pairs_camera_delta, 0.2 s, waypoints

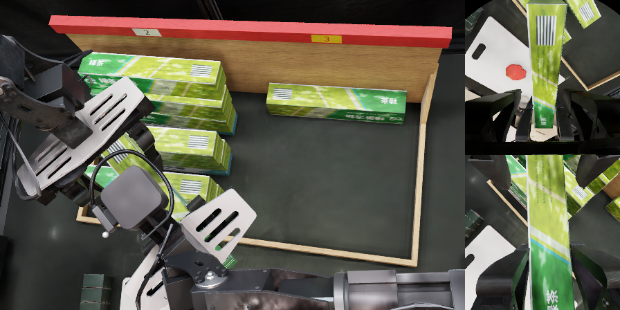R -62 81 627, -22 -19 96, 73 -68 3, 33. L -111 31 604, 36 45 82, 73 -68 5, 52. Camera 850, -21 -29 -93

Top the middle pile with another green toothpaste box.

R: position x=-3 y=+0 z=-3 rotation rx=+0.2 ry=-0.8 rz=-0.1 grip=-11 | L: position x=+0 y=+0 z=+0 grip=+1
